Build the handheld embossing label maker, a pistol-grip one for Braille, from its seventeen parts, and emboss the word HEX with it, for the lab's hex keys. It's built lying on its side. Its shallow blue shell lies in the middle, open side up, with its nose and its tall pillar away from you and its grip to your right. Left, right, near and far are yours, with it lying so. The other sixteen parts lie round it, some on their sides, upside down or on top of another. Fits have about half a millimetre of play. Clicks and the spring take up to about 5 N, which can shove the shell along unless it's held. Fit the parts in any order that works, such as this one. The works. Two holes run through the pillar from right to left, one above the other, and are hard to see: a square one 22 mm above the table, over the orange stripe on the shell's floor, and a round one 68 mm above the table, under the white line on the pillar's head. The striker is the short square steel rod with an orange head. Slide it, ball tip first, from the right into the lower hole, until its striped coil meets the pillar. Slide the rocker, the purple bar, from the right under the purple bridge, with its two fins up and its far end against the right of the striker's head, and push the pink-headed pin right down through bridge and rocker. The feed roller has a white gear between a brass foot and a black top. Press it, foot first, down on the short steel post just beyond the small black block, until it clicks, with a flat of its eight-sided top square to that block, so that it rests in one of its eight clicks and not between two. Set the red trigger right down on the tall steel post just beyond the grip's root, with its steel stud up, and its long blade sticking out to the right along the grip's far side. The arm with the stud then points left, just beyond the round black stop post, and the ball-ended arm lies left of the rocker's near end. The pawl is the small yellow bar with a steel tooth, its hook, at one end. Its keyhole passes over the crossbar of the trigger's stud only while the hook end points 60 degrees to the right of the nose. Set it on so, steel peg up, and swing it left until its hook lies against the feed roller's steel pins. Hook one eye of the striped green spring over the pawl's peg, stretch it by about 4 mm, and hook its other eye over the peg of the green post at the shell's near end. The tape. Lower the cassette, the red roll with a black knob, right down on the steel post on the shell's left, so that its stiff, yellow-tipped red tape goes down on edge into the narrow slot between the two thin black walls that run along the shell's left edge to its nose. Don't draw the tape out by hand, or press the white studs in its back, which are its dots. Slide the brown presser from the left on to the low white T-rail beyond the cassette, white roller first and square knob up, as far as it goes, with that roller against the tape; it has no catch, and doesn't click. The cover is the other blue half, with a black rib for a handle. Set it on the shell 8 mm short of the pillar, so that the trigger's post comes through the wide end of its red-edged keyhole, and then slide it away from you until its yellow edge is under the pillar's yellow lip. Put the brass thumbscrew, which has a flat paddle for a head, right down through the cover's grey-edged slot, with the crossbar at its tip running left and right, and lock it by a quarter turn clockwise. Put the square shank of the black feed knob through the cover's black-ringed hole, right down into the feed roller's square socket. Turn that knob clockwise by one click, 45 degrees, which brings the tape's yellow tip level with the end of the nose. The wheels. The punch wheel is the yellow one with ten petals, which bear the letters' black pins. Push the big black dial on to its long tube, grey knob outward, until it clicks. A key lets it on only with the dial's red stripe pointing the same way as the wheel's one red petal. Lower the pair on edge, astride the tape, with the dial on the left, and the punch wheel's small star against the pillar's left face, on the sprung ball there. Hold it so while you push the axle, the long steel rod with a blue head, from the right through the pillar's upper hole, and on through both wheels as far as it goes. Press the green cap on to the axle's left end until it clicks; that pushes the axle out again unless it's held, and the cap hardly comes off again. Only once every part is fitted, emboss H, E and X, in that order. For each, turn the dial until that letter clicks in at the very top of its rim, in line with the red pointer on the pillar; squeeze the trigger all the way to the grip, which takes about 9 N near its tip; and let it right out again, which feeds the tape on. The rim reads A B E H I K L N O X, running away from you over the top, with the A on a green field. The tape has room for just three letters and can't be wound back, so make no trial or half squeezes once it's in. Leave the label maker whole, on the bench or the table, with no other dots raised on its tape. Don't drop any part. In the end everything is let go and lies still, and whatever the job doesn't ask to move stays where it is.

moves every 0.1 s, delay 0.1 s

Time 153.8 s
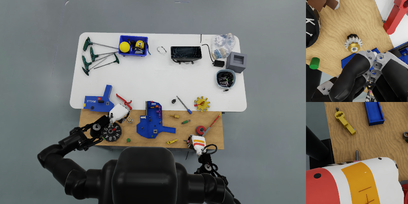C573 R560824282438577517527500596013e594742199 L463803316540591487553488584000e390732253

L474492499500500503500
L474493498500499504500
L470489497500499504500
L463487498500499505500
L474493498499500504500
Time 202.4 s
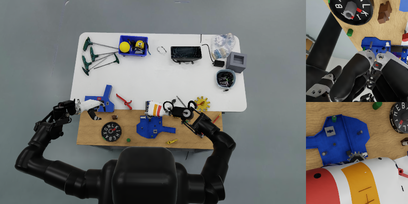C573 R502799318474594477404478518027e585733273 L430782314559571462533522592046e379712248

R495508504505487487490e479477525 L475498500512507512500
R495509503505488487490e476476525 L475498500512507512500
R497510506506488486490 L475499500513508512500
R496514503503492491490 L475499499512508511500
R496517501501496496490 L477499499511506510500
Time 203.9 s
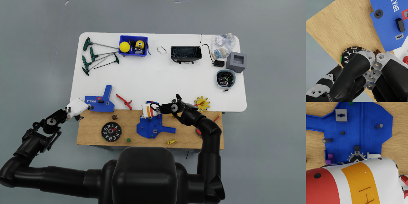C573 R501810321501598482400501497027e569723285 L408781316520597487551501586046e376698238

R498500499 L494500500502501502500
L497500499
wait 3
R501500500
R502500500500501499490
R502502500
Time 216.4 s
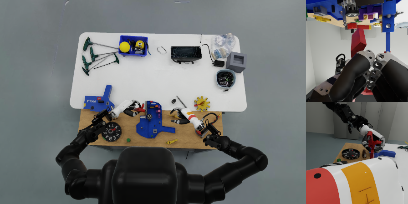C573 R529777311401509493492494600035e610719253 L487792324596520482519495598011e405748253

R465499497495504517500e485540493 L520488484493494483495
R465500497496504516500e483541489 L520489484493495483495
R479501498497503510500 L513493490495497489495
R483500498498501505500 L513492490495497489495
R484498500 L513489490495495487495
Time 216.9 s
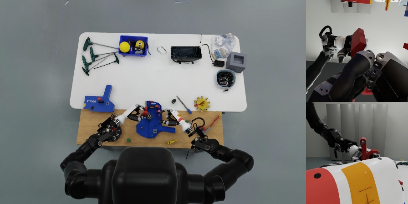C573 R515777311401485499499499600035e604734251 L495787317599491491509503600011e410754245

R486498499e494514492 L513492490496497489495
R490498500e496513489 L510493492496497491495
R493499500 L509493494496497492495
R493499499 L509494493497498492495
R494499499 L507495495498498493495
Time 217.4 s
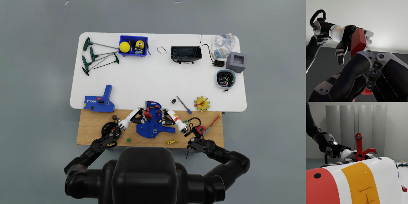C573 R510776311401484499499500600035e602738250 L500783313597476497506509599011e413756240

R496499500e497507493 L505497497498498496495
R497499500e498508491 L504497498498498496495
L505496498498498495495
L505496497498499495495
L505496497498499496495e501501500
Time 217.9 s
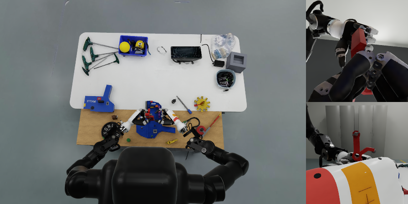C573 R509776311401484499499499600035e601740248 L503782311595469500504512599011e416758238

L504497498499499497495
L501497499
Re499504495 L500498501
Re499504495
hold
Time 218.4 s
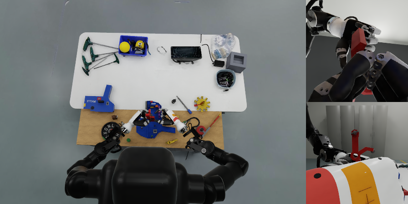C573 R508776311401484499499499600035e601741247 L504781310594466502503513599011e416758237

hold
hold
hold
hold
hold
hold
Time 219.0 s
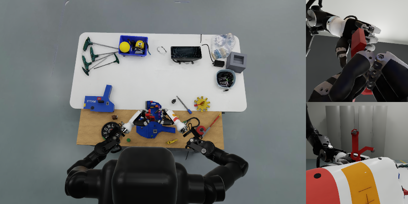C573 R508776311401484499499499600035e601741247 L504781311594465502503513599011e416758237

R495499498
R491498497501499501500
R491497497
R493498499
R493498500
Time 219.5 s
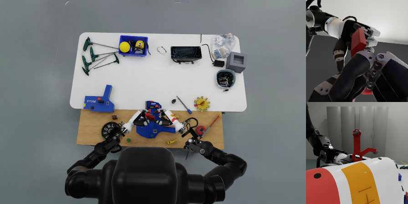C573 R506775310401483498498499600035e600742247 L504781311594465502503513599011e416758237

R491497500
R494498500e496505496
R494498499e497506495
R494499499
R495498499
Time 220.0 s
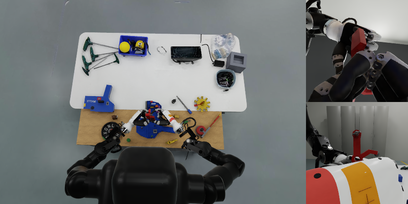C573 R503775310401483498498499600035e598744246 L504781311594465502503513599011e416758237

R498498500
R500499500500500500469
R500499501500500500469
R500499500500500500484
R500499500500500500484
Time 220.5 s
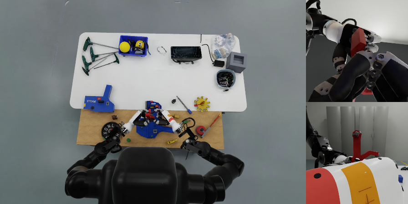C573 R502775310401483498498499600021e598744246 L504781311594465502503513599011e416758237

R500499500500500500484
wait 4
L500500500500500500522
L500500500500500500522
L499500500500500500512
R500501500500500500486
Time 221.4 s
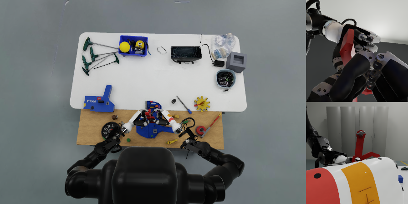C573 R502774310401483498498499600019e598744246 L504781311594465502503513599020e416758237

R500501500500500500486
R500501500500500500487
hold
L491504500
L482507499
L471510500501501504500
L465509499502502508500
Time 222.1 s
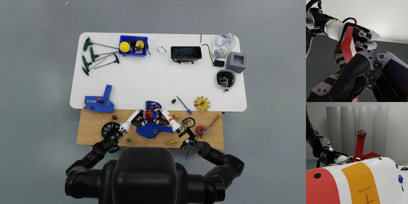C573 R502774310401483498498499600019e598744246 L499782311594465501504512599020e414757237

L471506500502501508500
L472503500503503511500
L468502500505505516500
R508505496501499495490 L463500503507505519500
R515510492501499490490e513491492 L464499502507505519500
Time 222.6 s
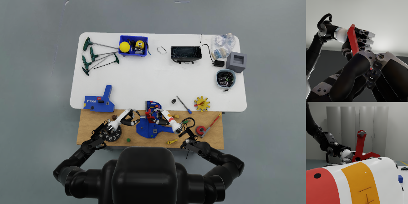C573 R502775309401484498498499600019e599744246 L484784311599485494507507600020e402750238

R524515490502499484490e519484490 L464498502506506518500
R528517487502499482490 L464498502506506518500
R520511492501499489490 L478499502504503512500
R519511491501499489490 L478499502504503512500
R524515488503498484490 L473499501506505515500
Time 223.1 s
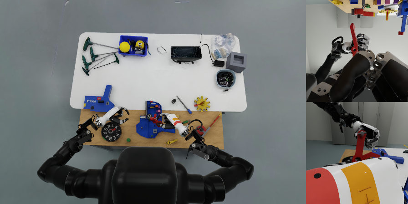C573 R512782303401510494494497600019e606736243 L468784311598515485515500599020e389738239

R519510492502499488490 L478498502504503511500
R519510493502499488490 L478498502504503511500
R524514489502498484490e511486489 L473499501505504515500
R519510493501499489490e508492489 L479498503504503511500
R519510491501500489490 L479498502504503511500
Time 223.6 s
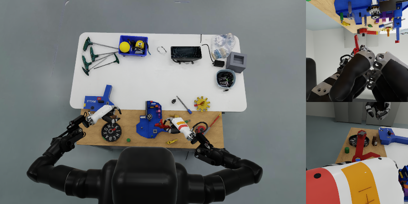C573 R522788299406532492490495599019e611730240 L457783312591536481521496598020e384729240

R524515487503499484490 L473498501505505515500
R519511491501499489490 L479498502504503511500
R519511491501499489490 L478498503504503511500
R524515488502498484490 L473499501505504515500
R518510492501499489490 L479498501504503511500
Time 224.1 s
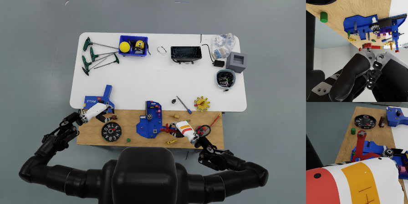C573 R531795293416553491486495599019e614725238 L446783313580556479529494595020e380722240

R518510491501499489490e503496490 L479497502504503511500
R524515488503499484490e504495488 L473498501505505514500
R518511490501500489490 L479498502504503510500
R518511490501499489490 L479498501504503511500
R524515488502498484490 L474498501505505515500
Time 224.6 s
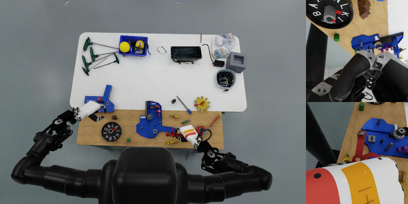C573 R541801288429570491483495598019e615722234 L434782314566573479536494593020e378714239

R518511490501499489490 L480498502504503511500
R517510490501499489490 L480498502504503511500
R524515488502499484490 L473499501505504515500
R517512490501500489490 L480498502504503510500
R515511491501499491490e499504490 L482498501503503509500
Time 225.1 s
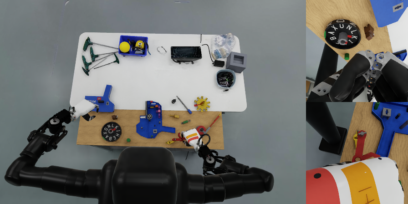C573 R551808283449586492479497598019e616721233 L422782315546587482544495590020e376707238

R517512491501499489490e499506488 L479499500504503511500
R518513489501500489490 L479498501504503511500
R508507494501500494490 L488500499502502506500
R504508497500500497490 L490500500501501505500
R503510499 L489500500502502506500
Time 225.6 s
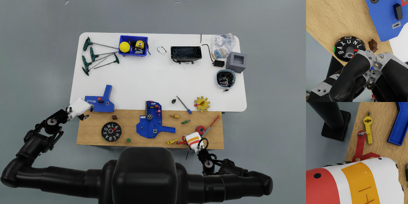C573 R557813279463592493477498597019e615723229 L414781315532594485548497587020e376703237

R504511499500500498490e496509490 L489500500502502506500
R502508499e496509489 L491499500502501505500
R501506498 L493500499501501504500
R501505499 L494501499501501503500
R501505501 L495501499501501503500
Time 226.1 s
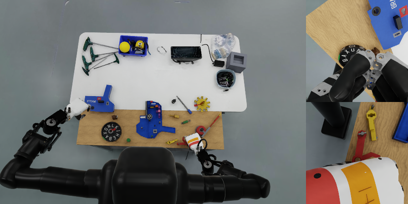C573 R558818278465593492476499597019e614726226 L409780316523597488551499586020e376701237

R500506501 L494501499501501503500
R500506501e496507493 L494501499501501503500
R500504500e497506492 L494501498500501503500
R501502500 L497501498
hold
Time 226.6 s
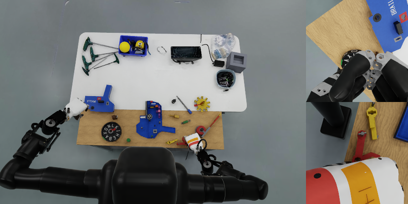C573 R558820278464593492476499597019e613729225 L407780316518598489552500585020e376699237

hold
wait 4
R501502500500496499490
R502504500500492499490
R504505501500490499490
R505505502500490499490
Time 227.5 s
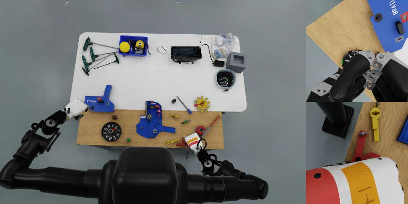C573 R558821278465593490469499595019e613728225 L407781315518598489552500585020e376699237

R505504502500492498490
R500500500500500500490
R500500500500500500490
hold
hold
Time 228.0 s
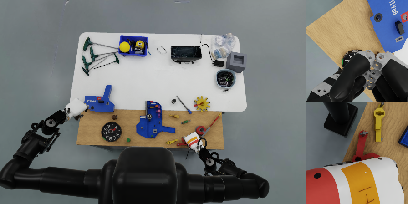C573 R558822279466593487462499593018e614727227 L407781315518598489552500585021e376699237

hold
hold
R501500500500500500528
R501500500500500500528
R501500500500500500518
R500500500500500500506
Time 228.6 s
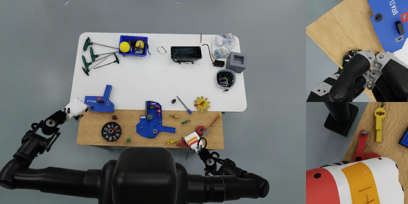C573 R558822278466593487461499592033e614727227 L407781315518598489552500585021e376699237

hold
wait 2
R501490501
R502481501
R505475502500500506500
R507475501499499511500
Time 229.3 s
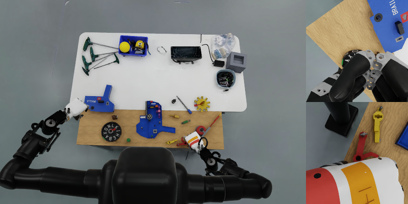C573 R559817279464592487461498592034e615724227 L407781315518598489552500585021e376699237

R510481501499499514500
R510487500499499517500
R509497499499499515500
R506503499499499512500
R501507499499499507500
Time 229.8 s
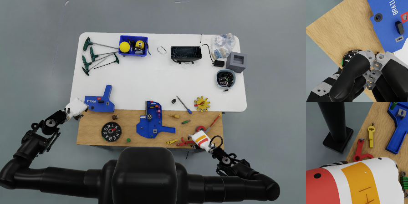C573 R562810279441579484461490592034e617716226 L407781315518598489552500585021e376699237

R499508500
R497507500
R496505500e497510491
R497503500e497507491
R499502498
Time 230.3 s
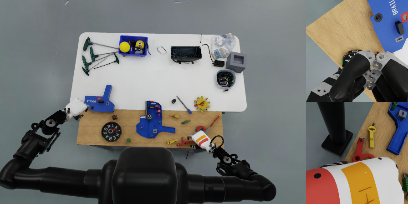C573 R561813279438577483461488591034e616720225 L407781315518598489552500585021e376699237

R499501498
hold
hold
R496504499500502500500
R494508500500504500500
R492510500500505501500
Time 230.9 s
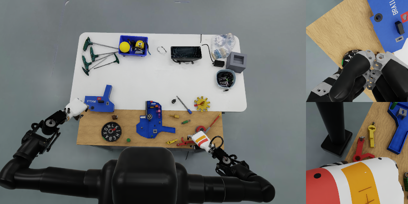C573 R561814279438577485463489592034e616722224 L407781315518598489552500585021e376699237

R492512499500505501500
R495508499e494512490
R496507498e494511489
R498508499
R497509498
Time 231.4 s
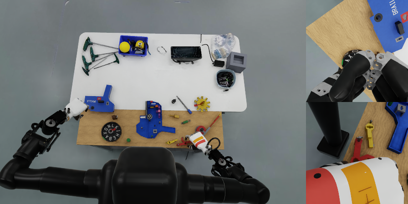C573 R558818279437576488468488594034e613728221 L407781315518598489552500585021e376699237

R497507499
R497507499
R498505500
R498504501e495508492
R498504501e494508491
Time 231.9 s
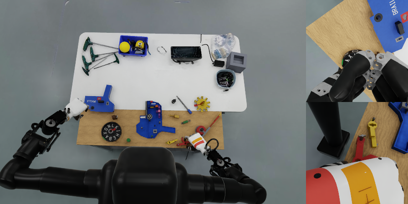C573 R557822278437576488468488594034e611731220 L407781315518598489552500585021e376699237

R499504499
R499502498
R500502497500499499462
R500502497499499499462
R500502497499500500485
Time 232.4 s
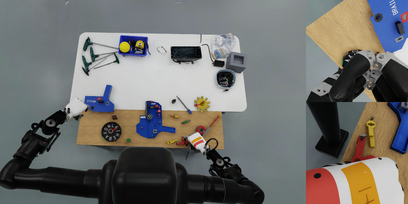C573 R557822279437577489468487594020e610732218 L407781315518598489552500585021e376699237

R499502497499500500485
R500502497499500500485
R500502497
R500502497
R500502497
R500502497
R500501497
R500501497
R500502497
R500502498
R500492498
R500482498
R489474510
R479472520
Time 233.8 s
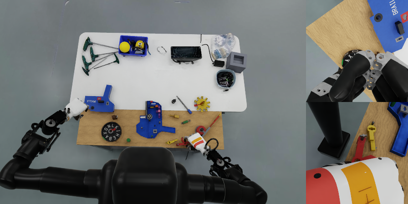C573 R556818278437576487468489594020e612730218 L407781315518598489552500585021e376699237

R472476526
R472483527502501500490
R470486527
R479489518
R479490518
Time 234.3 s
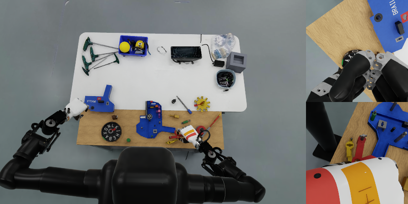C573 R543810289437577488469489594020e610733224 L407781315518598489552500585021e376699237

R476491521
R469487526
R479490518
R479489518502501501490
R476490522
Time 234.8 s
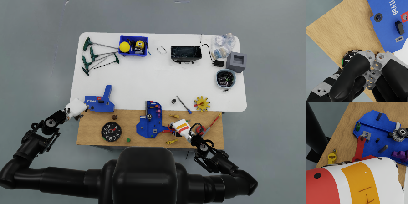C573 R533807297437577488469490595020e606739229 L407781315518598489552500585021e376699237

R469486526
R479490518
R481492516
R482494517
R480492518
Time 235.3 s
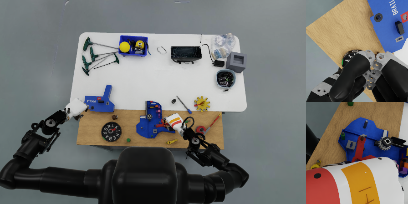C573 R523804305437577489470489595020e601745236 L407781315518598489552500585021e376699237

R485493514502501501490
R490500510
R494506507
R495507505
R496505505
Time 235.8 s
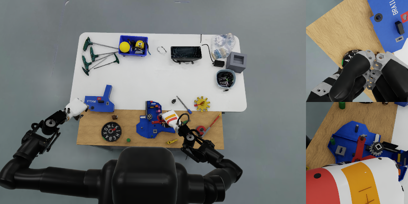C573 R517805310437577490471488595020e596748240 L407781315518598489552500585021e376699237

R497501504
R499501503
R499503503
R499505502
R499504502
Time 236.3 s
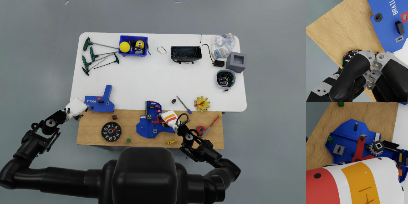C573 R517808310437577490470488595020e594749241 L407781315518598489552500585021e376699237

R499501502
R500499502
R500498502
R500498502
R500498502
R500498502
R500499502
hold
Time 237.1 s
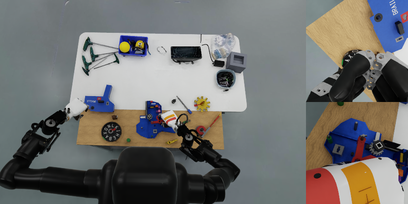C573 R516809310437577490471488595020e594750241 L407781315518598489552500585021e376699237

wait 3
R500499501500495500490
R501498502500491500490
R504501502500494499490
R503504501
R501506499
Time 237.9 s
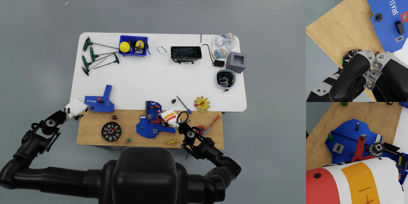C573 R517809311437577485463487592020e595748243 L407781315518598489552500585021e376699237

R500504500
R499504499
R500504499
R500504499
R500504499
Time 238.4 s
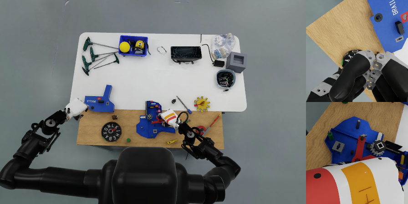C573 R517810311438577485463487592020e594749243 L407781315518598489552500585021e376699237

R499504499
R500504499
R500505499
R500504499
R500506499
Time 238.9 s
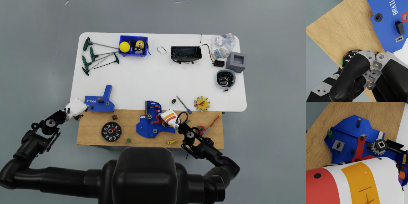C573 R517812311438577485463487592020e594749243 L407781315518598489552500585021e376699237

R500508499
R500508499
R500508499
R500508499
R500507499
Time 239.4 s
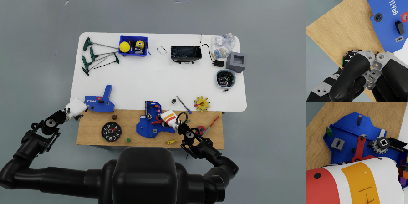C573 R517815311438577485463487592020e592750243 L407781315518598489552500585021e376699237

R500507499
R500508498
R500508498
R500508498
R500508499
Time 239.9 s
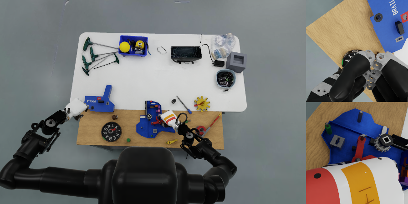C573 R517818311438577486463487592020e591751244 L407781315518598489552500585021e376699237

R500507499
R500506498
R500505498
R500504499
R500504499
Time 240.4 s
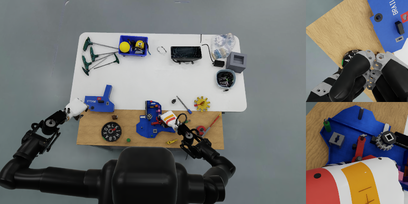C573 R517821311438577486463487592020e590752244 L407781315518598489552500585021e376699237

R500504499
R500503499
R500502498
R500502498
R500502498
R500502498
R500502499
R500502498
R500500500
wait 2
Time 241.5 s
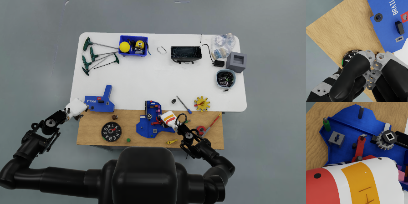C573 R517821312438577485463487592020e590752244 L407781315518598489552500585021e376699237

hold
hold
R500500500500500500520
R500500500500500500520
R500500500500500500515
R500500499500500500505
